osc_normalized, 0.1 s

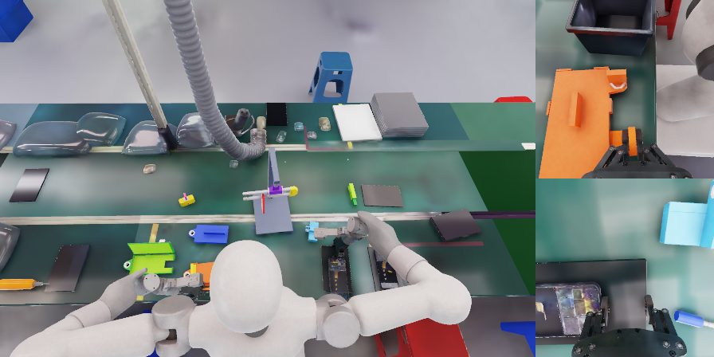R 313 -351 21, -3 18 -98, 99 -10 -4, 45. L 165 201 29, 7 -71 -70, -100 -9 0, 8. Camera -97 -16 1244, 55 -3 -84, -4 -100 2

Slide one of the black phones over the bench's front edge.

[-0.015, 0.001, -0.001, 0.001, -0.004, -0.001, -0.66, 0.000, 0.000, 0.000, 0.000, 0.000, 0.000, 1.00]
